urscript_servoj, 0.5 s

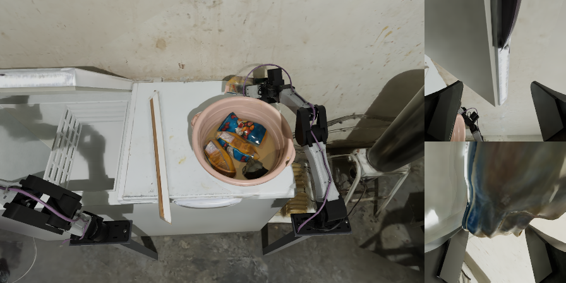R joints 10 161 133 -20 -2 -88, 673 -311 328, 66 15 -74, 73 10 67, 73. L joints 72 76 62 15 69 -89, 259 643 745, 100 5 1, -1 -4 100, 87. Camera -172 21 1338, 48 -3 -88, -4 -100 1
servoj([0.1705, 2.8180, 2.3291, -0.3463, -0.0378, -1.5388]) # right
rq_move(42) # right
servoj([1.2551, 1.3334, 1.0902, 0.2616, 1.2049, -1.5493]) # left
rq_move(0) # left

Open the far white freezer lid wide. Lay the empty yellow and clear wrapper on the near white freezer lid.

servoj([0.1843, 2.8286, 2.3538, -0.4135, -0.0683, -1.5777]) # right
rq_move(161) # right
servoj([1.2621, 1.3296, 1.0015, 0.2885, 1.2039, -1.5548]) # left
